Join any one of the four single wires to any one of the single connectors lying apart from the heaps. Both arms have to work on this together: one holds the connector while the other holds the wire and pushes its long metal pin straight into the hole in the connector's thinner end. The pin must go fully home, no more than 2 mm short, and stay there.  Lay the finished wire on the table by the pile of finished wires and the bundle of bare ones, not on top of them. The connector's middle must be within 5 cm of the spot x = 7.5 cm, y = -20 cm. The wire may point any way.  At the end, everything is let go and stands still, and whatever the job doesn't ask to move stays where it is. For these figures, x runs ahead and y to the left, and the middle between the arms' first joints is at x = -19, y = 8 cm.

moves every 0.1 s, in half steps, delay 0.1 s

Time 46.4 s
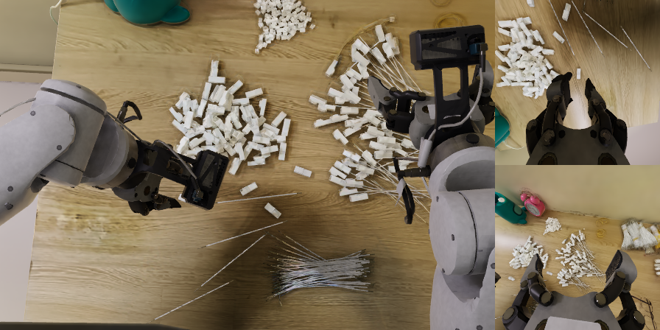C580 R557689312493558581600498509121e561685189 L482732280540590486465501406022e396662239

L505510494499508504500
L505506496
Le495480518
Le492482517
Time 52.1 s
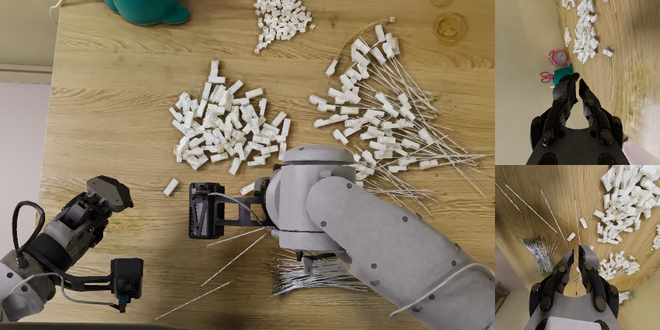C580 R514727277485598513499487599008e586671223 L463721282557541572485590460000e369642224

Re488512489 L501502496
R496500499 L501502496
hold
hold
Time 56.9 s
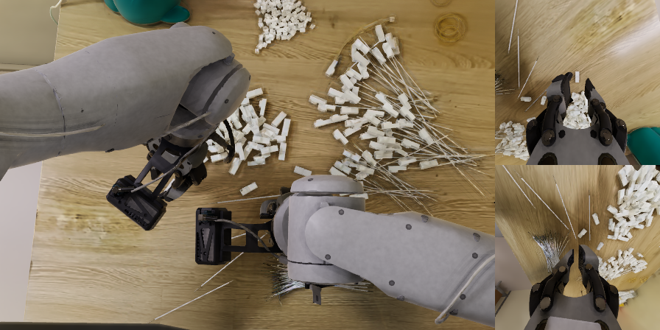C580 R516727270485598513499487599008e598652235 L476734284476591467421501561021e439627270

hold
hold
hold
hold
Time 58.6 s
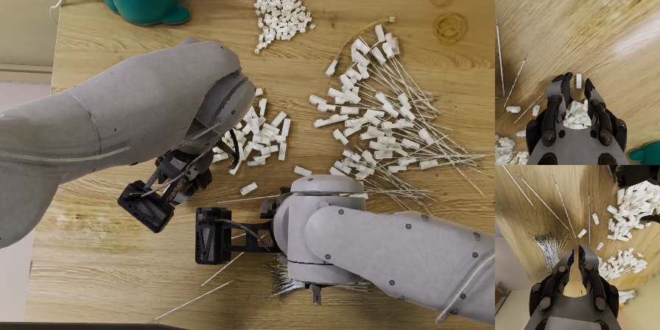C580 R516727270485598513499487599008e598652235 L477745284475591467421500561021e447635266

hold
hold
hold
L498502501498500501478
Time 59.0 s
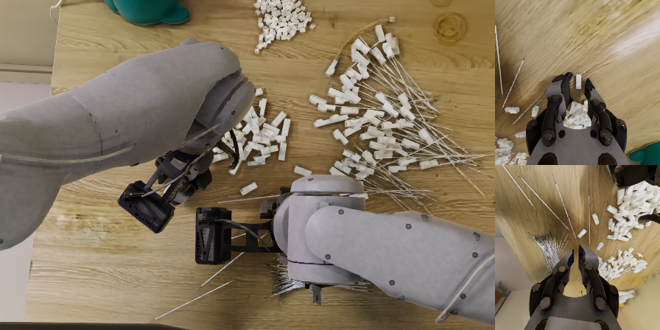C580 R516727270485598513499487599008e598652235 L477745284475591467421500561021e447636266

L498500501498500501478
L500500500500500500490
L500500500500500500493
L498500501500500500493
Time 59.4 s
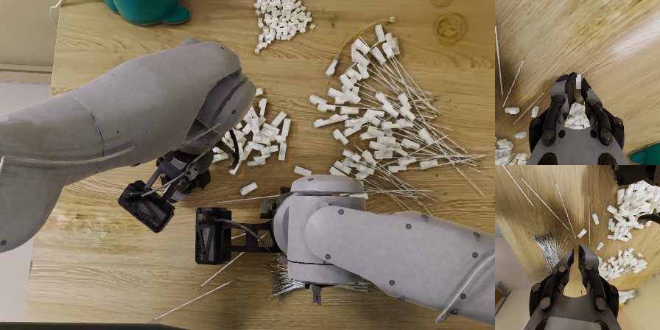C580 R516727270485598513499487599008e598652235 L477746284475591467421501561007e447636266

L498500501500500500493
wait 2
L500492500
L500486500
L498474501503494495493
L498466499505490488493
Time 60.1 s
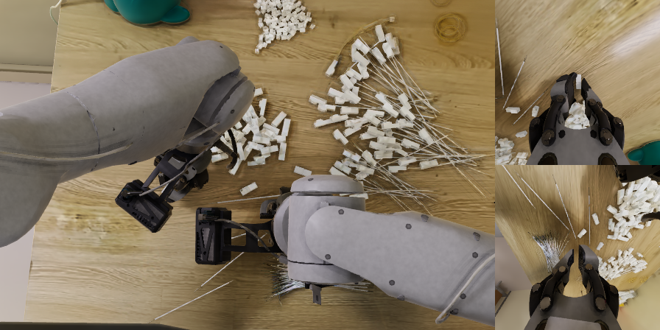C580 R516727270485598513499487599008e598651235 L476743284476591467420501560007e442633268

L491462498507484481493
Re501486512 L491464496509478474493
R493504498499496498500e492486521 L488466493509476472493
R488504501498490494500 L487466491509476472493
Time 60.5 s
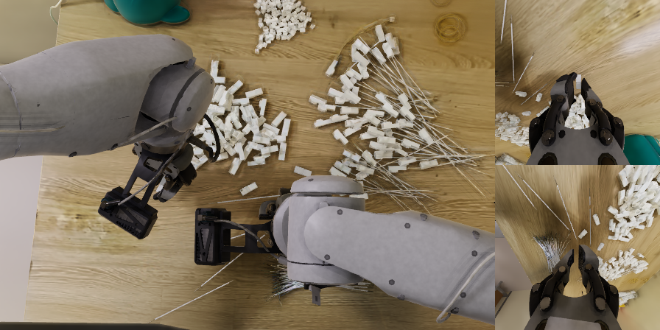C580 R516727270485598513498487599008e596651237 L474737284496596472413510548007e425625271

R469510494492480488500 L489470491511476472493
R454514491491472484500 L489472491511474472493
R443518490492470486500 L489476491508474471493
R443522490492472486500e420492561 L490482493508476471493
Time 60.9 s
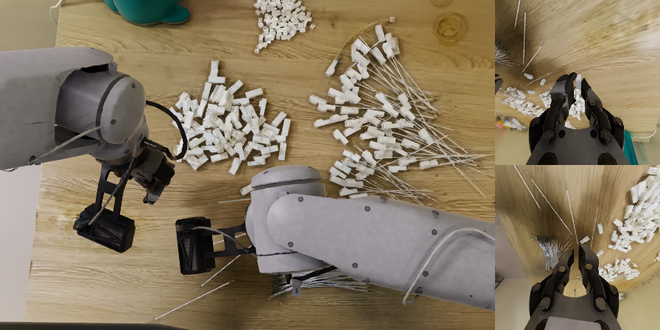C580 R509730268494600505480494598008e587652245 L472732283520596481409525533007e404621267

R450534492495480489500e428490552 L490488493509474472493
R457542496498486492500 L491490490509474472493
R472536496499492496500 L491490490509474472493
R479526494 L490492488509474472493
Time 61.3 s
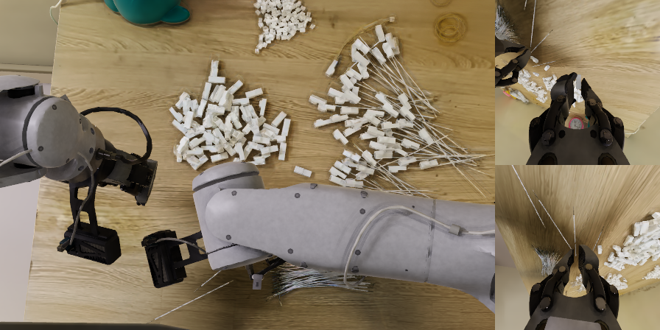C580 R500737267499600501470498595008e576652252 L470729283541591494411542519007e387623258

R490514495e482484518 L491492490509476472493
R496508495e487476520 L489492491509476472493
R502500506 L488492493509474472493
L486492489509474472493
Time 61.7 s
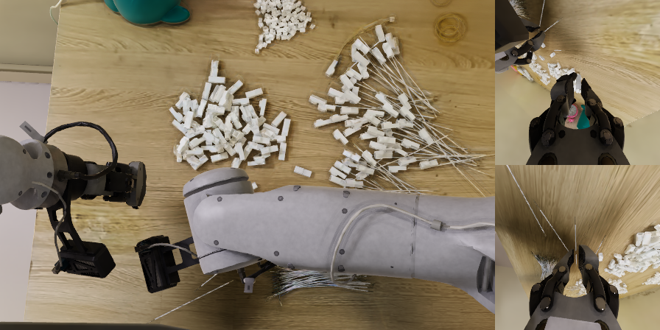C580 R499739266499600501470499595008e573650254 L468727283559580511419558508007e376625247

L486494489509474474493
Re492482515 L487494491509474474493
Re491478517 L487494491509476472493
R502498506 L487494491509476472493
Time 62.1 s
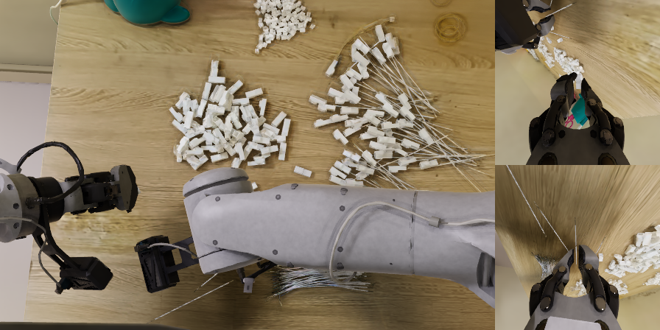C580 R499739266499600501469499595008e573649255 L466725282571565529432574500007e370627238

L485496492507474475493
L485498490507474475493
L485498490509476474493
Re491482513 L483500491509476474493
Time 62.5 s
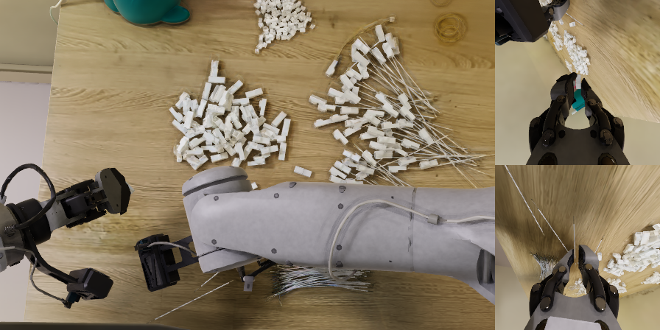C580 R499739266499600501470499595008e572647256 L463722282575544549452587495007e368632232

Re491480513 L485500490507474475493
L486500489507476475493
L489498491509476474493
L488498493509476474493
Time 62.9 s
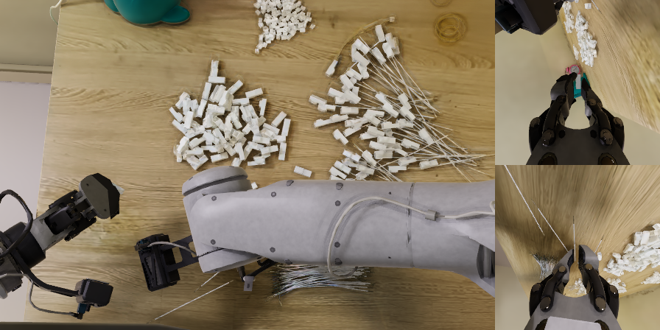C580 R499738266499600501469498595008e572645257 L459720282572528564468595494007e369637230

L491498490507478475493
L490498493507478475493
Re492486509 L494500493506486484493
Re492486509 L494502493506484486493e512536476
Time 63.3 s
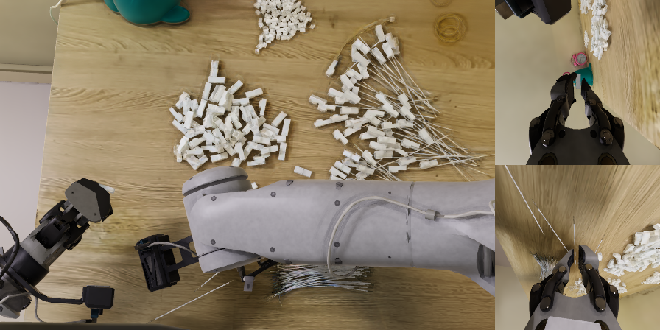C580 R499739266499600501470499595008e571645257 L457719280565512575485599496007e372645227

L489494499508478479493e516544468
L494500493505484482493
L497502497503490489493
L498500501503494495493
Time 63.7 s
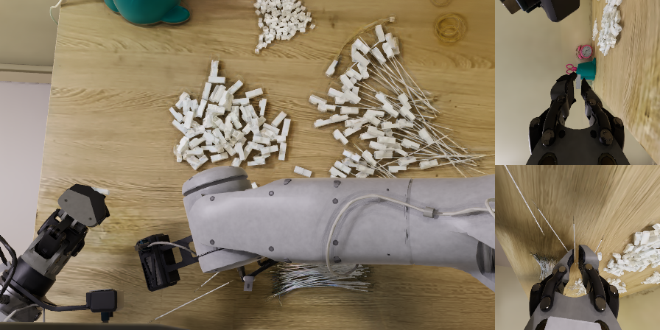C580 R499738266499600501469498595008e571644258 L455718280557501582497600500007e374651223

hold
hold
hold
hold
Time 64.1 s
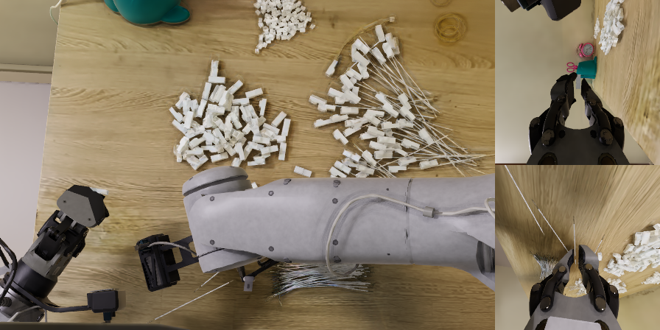C580 R499739266499600501470498595008e571644258 L455718280556500583498600501007e375652223

R503512497
R505520494
R506522492
R504516493
R503514497
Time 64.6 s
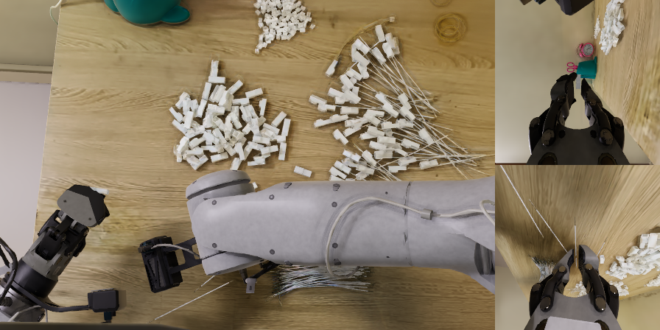C580 R500742266499600501470498595008e571645258 L455718280556500583498600501007e375652223

R501516498
R501518498
R501516496
R501514496
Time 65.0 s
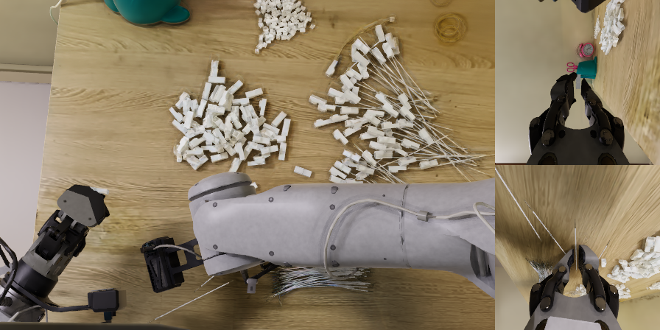C580 R500745266499600502470498595008e570646257 L455718280556500583498600501007e375652223

R499508496
R501504498
R501506498
R503506497
R503504495
R503504495
R503506495
R503506495
R503504497
R503504497
R503506495
R503506495
R503504497
R503504497499500498492
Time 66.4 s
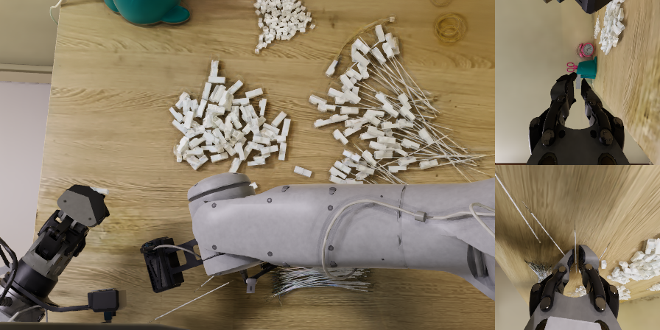C580 R500745266499600502470498595005e570646257 L455718280556500583498600501007e375652223

R503506495499500498492
R501504498
R501504498
R503504497
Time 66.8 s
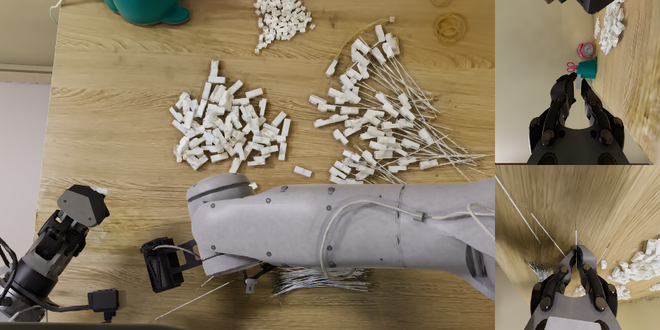C580 R500745266500600502470498595000e570646258 L455718280556500583498600501007e375652223

R503504497
R503490495 L502500499
R503478497 L506500498
R497456503500504500500 L512500499
R493442510500510500500 L518500497
R486440515501520502500 L520500496
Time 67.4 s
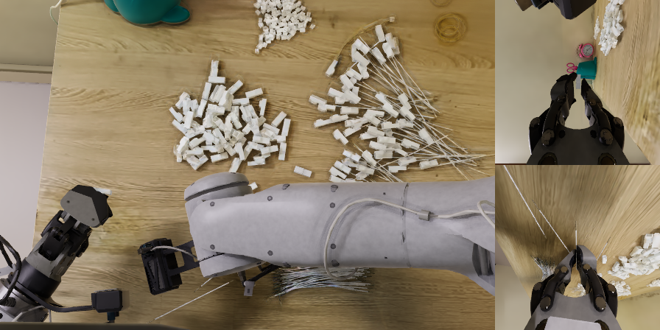C580 R499738265500600500473500596000e571644258 L457718280556500583497600501007e376653222

R485444519502528501500 L522498496e502510487
R482446518502530499500 L522498496e504510484
R480446518500530500500 L520498496
R474448518501528502500e485464519 L522500496
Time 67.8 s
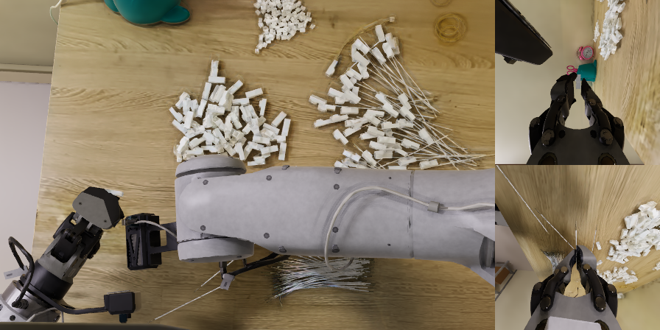C580 R497728268501600500495500600000e570640260 L461718279556501583497600501007e377655221

R476452517502524501500e481456522 L520498496
R484466517504514499500 L513498496
R486478515502510499500 L510498497
R481484514500512500500 L510500497
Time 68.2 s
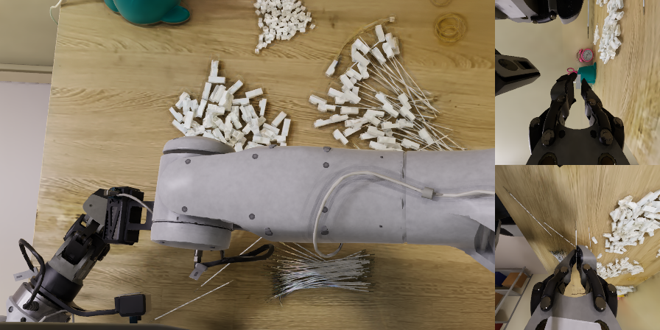C580 R493721271501600501509499600000e567635263 L464718278556500583498600501007e378657221

R481484514501510502500e477468515 L510498499
R484486509501508502500e480460516 L508498500e500504487
R492488515503506497500 L506498498e498504486
R494492508
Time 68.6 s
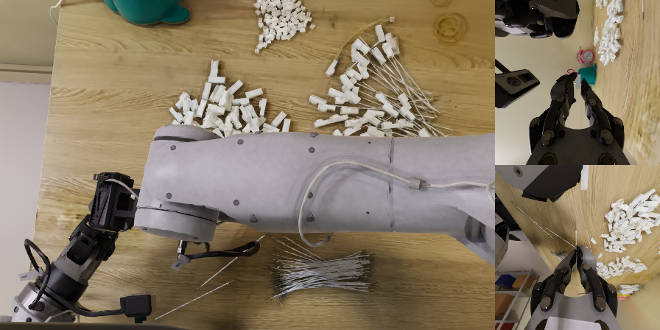C580 R490718273500600501516499599000e564631265 L465718278556500583498600501007e379657220

R490496503 L504500499
R487496504e483478507 L506500498
R485496505e479474508 L506500498
R490496509 L504500499
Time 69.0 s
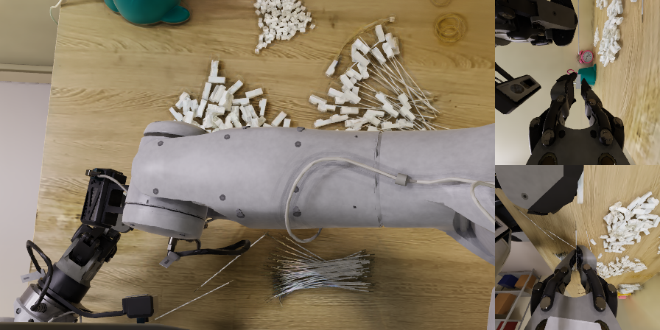C580 R487718273501600501516499599000e561629266 L466718278556500583498600501007e379658220

R495498504
hold
hold
hold
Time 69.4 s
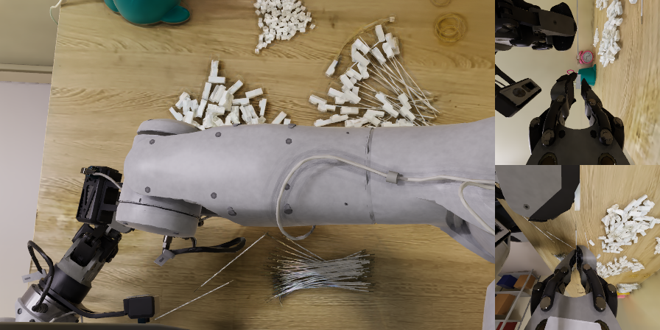C580 R487718274501600501516499599000e559628266 L466718278556500583498600501007e379658220

R495498504
R491500505
R489500505
R488498501
R492500500e490484503
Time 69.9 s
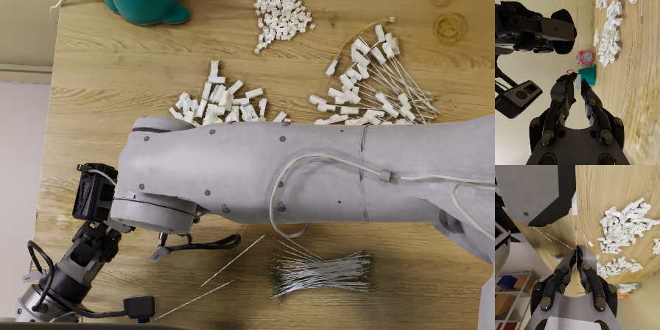C580 R485718275501600501516498599000e558627266 L466718278556500583498600501007e379658220

Re495486504
R501498504
hold
hold
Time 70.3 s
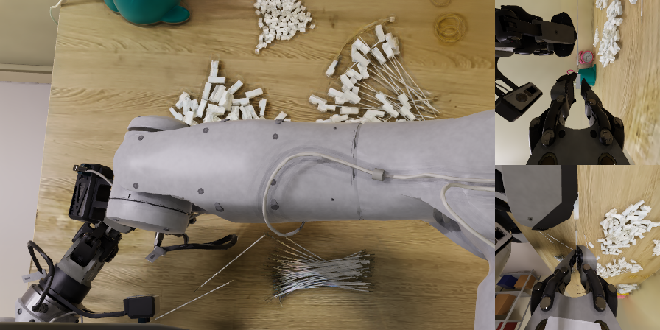C580 R484718274501600501516499599000e556626267 L466718278556500583498600501007e379658220

hold
R498500501
R496500501
R492500502
R488500501
R482500501e480488504
R479500500e478488502
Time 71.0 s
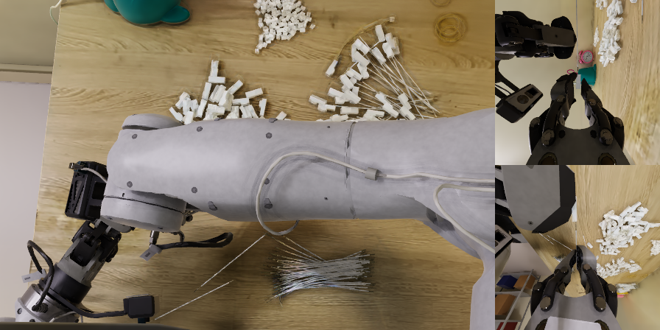C580 R482718275501600501516499599000e554626267 L466718278556500583498600501007e379658220

R487500504
R488500503
R488500501
R488502501
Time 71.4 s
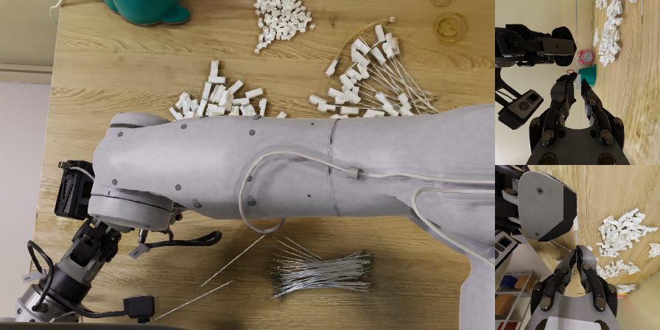C580 R480718275501600501516499599000e551625267 L466718278556500583498600501007e379658220

R486502502
R485500500e484490501
R490500501e490488501
hold
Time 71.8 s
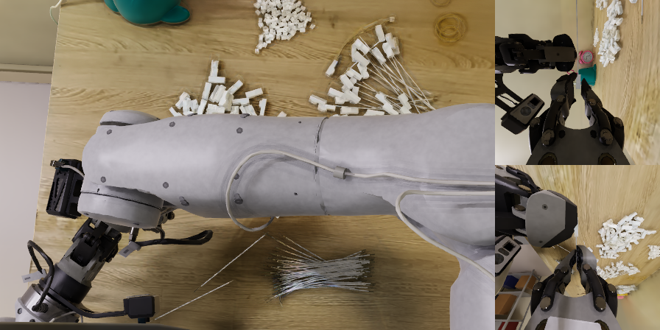C580 R478718276501600501516499599000e549624267 L466718278556500583498600501007e379658220

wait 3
R496500499
R494500500
R496500499
hold
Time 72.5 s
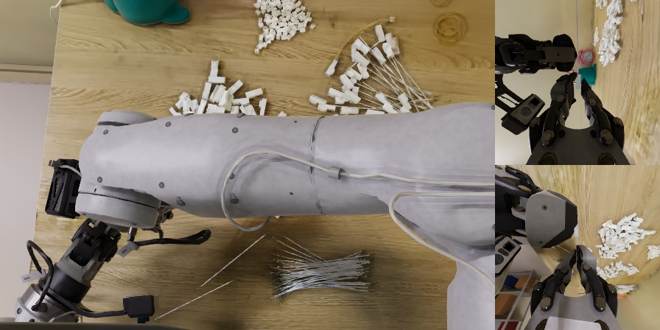C580 R478718276501600501516499599000e548624267 L466718278556500583498600501007e379658220

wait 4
L502498499500502500519
L502498499500502500519
L500500500499500498514
R506502500 L493502504
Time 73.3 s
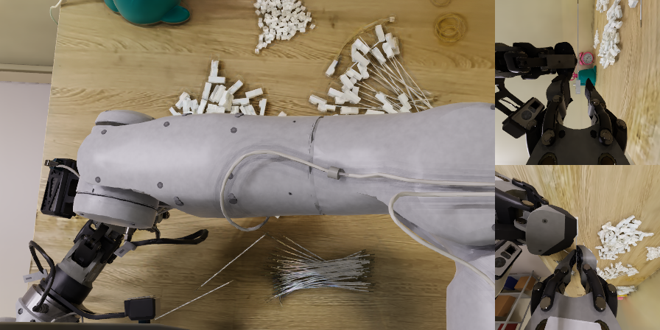C580 R476718276500600501516499599000e548624267 L467717278557500582499600501024e379658220

R506502500 L495504504
R504502501 L494502502
L496502501
R512502499 L493500498
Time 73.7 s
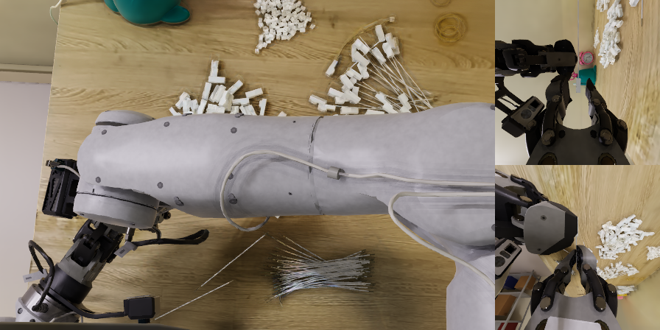C580 R477718276501600501516499599000e549624267 L467718278557500582499600501024e379658220

R520504498 L492498494
R542506500 L485494486
R556506500 L483490476
R569508501 L477490471
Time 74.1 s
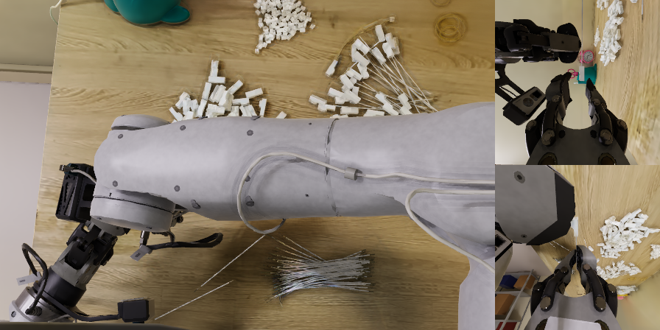C580 R484719274501600501515499599000e554623267 L464717276556500583498600501024e377656218

R571508500 L475490472
R573508499 L476492474
R571508500 L478492473
R571508500 L486494479e486490475
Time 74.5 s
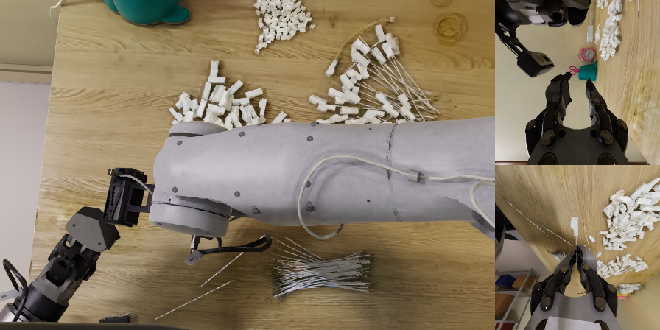C580 R497721273501600501515499599000e566622265 L459715271556500583498600501024e374653215

R572508498e569504480 L490496486e489494478
R572508498e570508475 L494496495
R571510494
R571512494
